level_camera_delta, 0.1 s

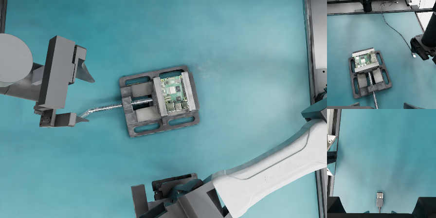R 85 716 -71, -15 99 -2, -18 -1 98, 36. L -130 534 113, 75 65 -8, -10 0 -100, 74. Camera 766, 3 98 18, 100 -3 0

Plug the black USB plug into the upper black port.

R506509501501500496501 L500500500
